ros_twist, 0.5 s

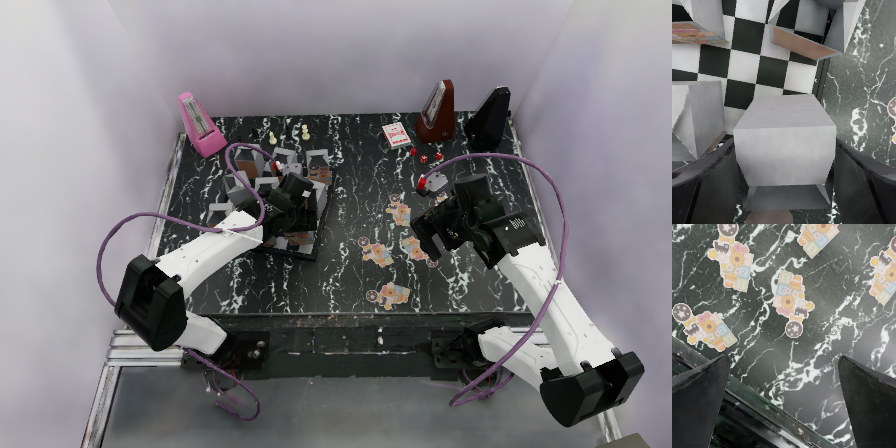R 230 -205 200, 52 34 -78, 61 -79 7, 88. L 308 125 132, 62 -4 -78, 0 -100 5, 62. Camera -157 -3 956, 48 3 -88, 0 -100 -3

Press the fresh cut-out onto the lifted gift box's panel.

right_twist: {linear: {x: 0.000, y: 0.000, z: 0.000}, angular: {x: 0.00, y: 0.00, z: 0.00}}
right_gripper: {position: 0.089}
left_twist: {linear: {x: 0.000, y: 0.001, z: -0.033}, angular: {x: 0.05, y: 0.08, z: 0.00}}
left_gripper: {position: 0.058}
